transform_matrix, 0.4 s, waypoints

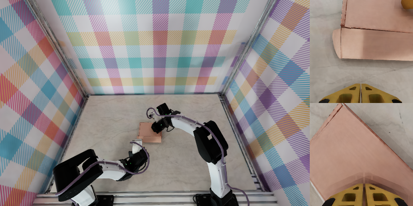R 399 0 54, 18 51 -84, 68 -68 -26, 0. L 274 80 32, 80 -13 -58, -7 -99 13, 0. Camera -56 -8 860, 64 0 -77, -1 -100 -1
right matrix: 0.707 0.684 0.180 0.399 0.528 -0.680 0.508 0.000 0.470 -0.264 -0.842 0.054; gripper: 0.000
left matrix: 0.592 -0.069 0.803 0.274 0.061 -0.990 -0.130 0.080 0.804 0.126 -0.582 0.032; gripper: 0.000

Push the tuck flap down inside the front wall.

right matrix: 0.718 0.676 0.164 0.397 0.530 -0.685 0.500 -0.001 0.451 -0.273 -0.850 0.049
left matrix: 0.541 -0.008 0.841 0.288 -0.017 -1.000 0.002 0.073 0.841 -0.015 -0.541 0.019
